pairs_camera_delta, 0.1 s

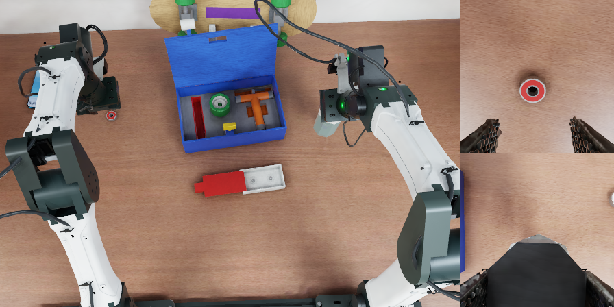R 240 -111 864, -4 -12 99, 100 -9 3, 56. L -305 -114 935, -1 24 97, 98 -17 5, 51. Camera 891, -1 -37 -93

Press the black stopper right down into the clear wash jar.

R: position x=+1 y=+2 z=-1 rotation rx=-2.0 ry=+0.0 rz=+0.0 grip=-35
